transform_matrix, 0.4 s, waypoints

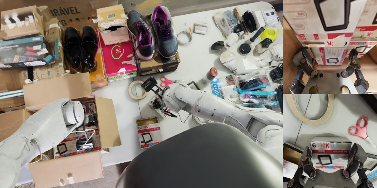R 396 -172 24, 32 11 -94, 34 -94 0, 119. L 417 194 99, 0 0 -100, 24 97 0, 119. Camera 184 26 1061, 25 -12 -96, -42 -91 0
right matrix: 0.884 0.343 0.317 0.396 0.325 -0.939 0.112 -0.172 0.336 0.004 -0.942 0.024; gripper: 0.119
left matrix: -0.972 0.235 0.000 0.417 0.235 0.972 -0.001 0.194 0.000 -0.001 -1.000 0.099; gripper: 0.119

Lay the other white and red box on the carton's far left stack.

right matrix: 0.887 0.267 0.377 0.396 0.253 -0.964 0.085 -0.202 0.386 0.020 -0.922 0.111; gripper: 0.120
left matrix: -0.972 0.233 -0.001 0.415 0.233 0.972 -0.002 0.195 0.000 -0.002 -1.000 0.228; gripper: 0.120
